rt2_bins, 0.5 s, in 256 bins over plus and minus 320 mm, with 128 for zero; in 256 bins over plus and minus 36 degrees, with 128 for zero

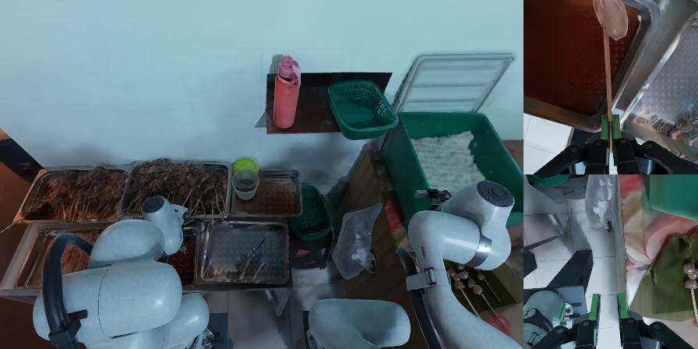R 214 -495 434, 7 -2 -100, -3 -100 2, 22. L 310 304 174, -4 -3 -100, 46 -89 1, 6. Camera -89 -6 1277, 56 -1 -83, -2 -100 0

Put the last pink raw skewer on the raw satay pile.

0 152 171 97 128 131 94 192 123 184 131 126 134 99 255
